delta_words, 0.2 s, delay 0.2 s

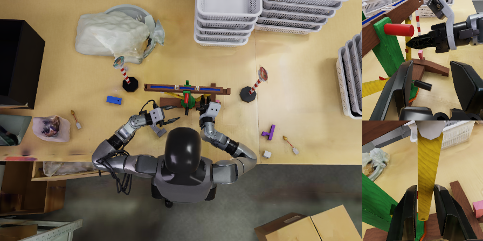R 106 1189 365, -2 25 97, 93 37 -7, 17. L -21 1136 282, 95 18 27, 25 11 -96, 42. Camera 1340, 0 98 22, 100 0 0

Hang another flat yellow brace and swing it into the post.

R left 4 up 2 tipleft 4 close 17 L right 0 tipaway 0 open 1
